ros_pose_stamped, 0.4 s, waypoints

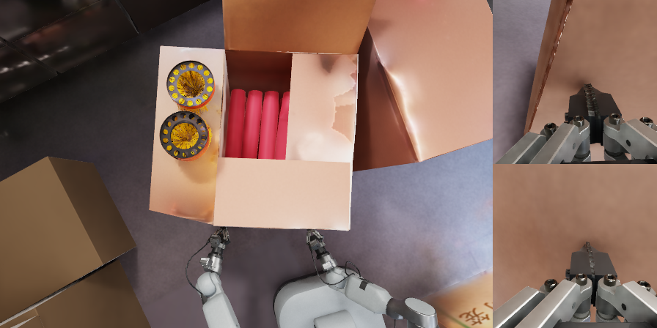R 478 21 399, 94 16 -31, 26 -91 32, 0. L 588 399 479, 76 -41 -51, -24 -90 37, 0. Camera 723 268 1794, 8 -2 -100, -24 -97 0
right_pose: {position: {x: 0.4778, y: 0.0206, z: 0.3990}, orientation: {x: 0.782, y: 0.204, z: 0.587, w: 0.049}}
right_gripper: {position: 0.0000}
left_pose: {position: {x: 0.5883, y: 0.3987, z: 0.4789}, orientation: {x: 0.868, y: -0.024, z: 0.442, w: 0.225}}
left_gripper: {position: 0.0000}

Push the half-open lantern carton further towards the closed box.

right_pose: {position: {x: 0.4911, y: 0.0245, z: 0.4104}, orientation: {x: 0.777, y: 0.197, z: 0.596, w: 0.050}}
left_pose: {position: {x: 0.6119, y: 0.4003, z: 0.5072}, orientation: {x: 0.853, y: -0.027, z: 0.467, w: 0.229}}
